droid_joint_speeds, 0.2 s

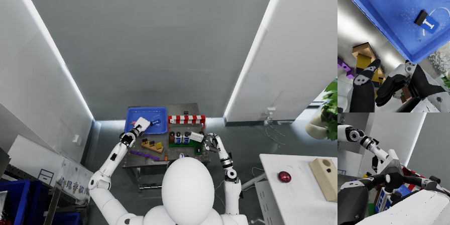R joints -9 -9 -10 -113 -8 4 20, 462 -172 206, 33 91 24, 86 -40 32, 28, tips -5 111 212, -5 156 204, -15 117 145, -33 120 143, -51 125 142. L joints -61 41 -43 -88 -42 -1 -39, 599 206 112, 8 -37 -93, 78 -55 28, 47, tips 86 92 178, 89 167 183, 74 120 126, 90 121 117, 107 125 111. Camera -59 52 1117, 62 -1 -78, -1 -100 0

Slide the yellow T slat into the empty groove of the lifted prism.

[0.00, 0.00, 0.00, 0.00, 0.00, 0.00, 0.00, 1.00, 0.000, 0.000, 0.000, 0.000, 0.000, 0.000, 0.000, 0.000, 0.000, 0.000, 0.000, 0.000, 0.000, 0.000, 0.000, -0.10, 0.51, -0.05, -0.46, 0.07, -0.86, 0.02, 0.48, 0.000, 0.000, 0.000, 0.000, 0.000, 0.000, 0.000, 0.000, 0.000, 0.000, 0.000, 0.000, 0.000, 0.000, 0.000]
